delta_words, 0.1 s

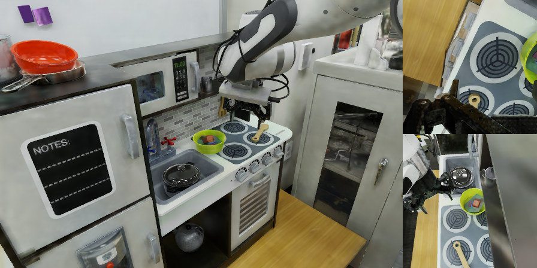R 127 388 766, -2 98 18, -90 -10 42, 88. Camera 584, -2 48 88, 100 4 0

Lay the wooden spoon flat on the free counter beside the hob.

R right 51 down 32 away 88 tipaway 11 cw 3 tipright 10
